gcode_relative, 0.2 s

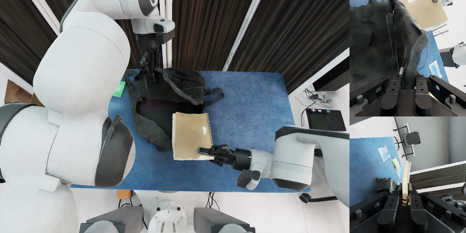R 318 -117 165, 20 97 -13, 28 7 96, 10. L 579 74 241, -53 -9 -85, -81 36 47, 11. Camera 189 -3 834, 36 -1 -93, 3 -100 2

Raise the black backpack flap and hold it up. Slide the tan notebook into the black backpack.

T1 G91 G1 X5.7 Y21.9 Z-0.5 A0.4 B0.2 C0.7 S0.0
T2 G91 G1 X0.0 Y0.0 Z0.0 A0.0 B0.0 C0.0 S0.3
